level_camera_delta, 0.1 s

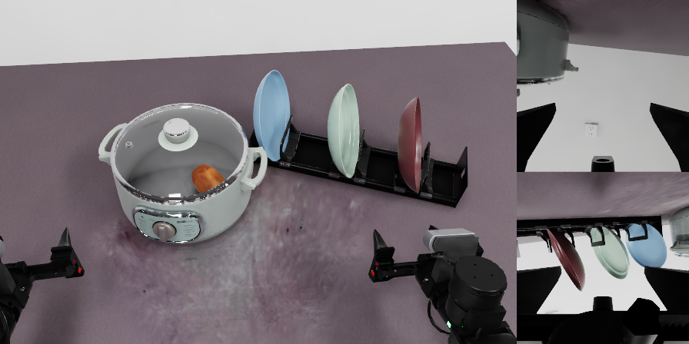R 257 648 421, -21 25 95, -97 -13 -18, 105. L -351 612 384, -6 22 97, -99 10 -9, 106. Camera 753, 1 76 65, 100 -1 0

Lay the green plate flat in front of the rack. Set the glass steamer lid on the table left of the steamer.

R497495505497498500493 L506498505497502501500
